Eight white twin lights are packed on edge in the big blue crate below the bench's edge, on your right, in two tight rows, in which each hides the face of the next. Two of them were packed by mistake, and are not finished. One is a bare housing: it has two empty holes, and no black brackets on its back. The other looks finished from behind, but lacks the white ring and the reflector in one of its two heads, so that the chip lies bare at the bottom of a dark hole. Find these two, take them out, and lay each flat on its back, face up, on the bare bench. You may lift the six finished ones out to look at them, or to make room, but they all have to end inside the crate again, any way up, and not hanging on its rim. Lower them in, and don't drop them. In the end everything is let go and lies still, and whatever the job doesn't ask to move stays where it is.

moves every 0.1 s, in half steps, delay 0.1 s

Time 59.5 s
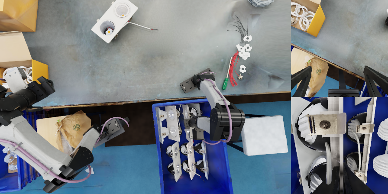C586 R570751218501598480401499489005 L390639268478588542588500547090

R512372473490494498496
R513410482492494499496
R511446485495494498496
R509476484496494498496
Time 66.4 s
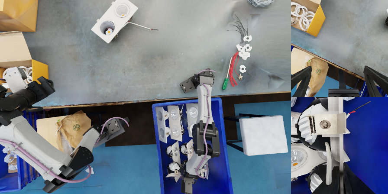C586 R563743139524587457513453412005 L390639268478588542588500547090

R510502493495496496496
R510502493496498494496
R510502493496498494496
R509498495496498494540
R510494498496498494540
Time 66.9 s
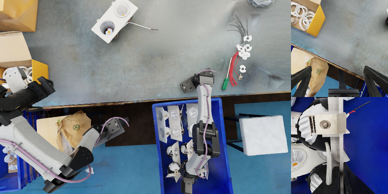C586 R563743138525587457513453413011 L390639268478588542588500547090

R505494498497498497540
R501498503500500500523
R494482519504502502516
R490464533505502504505
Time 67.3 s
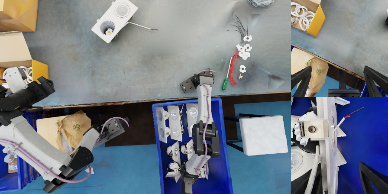C586 R565742137528584454513450415062 L390639268478588542588500547090

R479442556505512502500
R467408560503520503500
R454408549498534505500
R447430540495546506500
